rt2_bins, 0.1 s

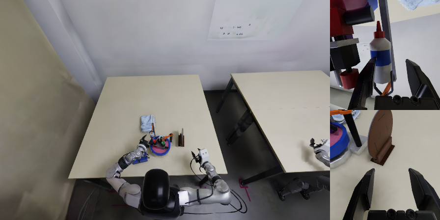R 287 -247 134, 86 35 -36, 37 -93 -1, 48. L 386 97 163, 89 -33 -33, 41 88 22, 43. Camera -65 -41 1072, 62 1 -79, 0 -100 -2

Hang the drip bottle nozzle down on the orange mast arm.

0 128 128 128 128 128 128 101 125 128 129 128 128 128 114
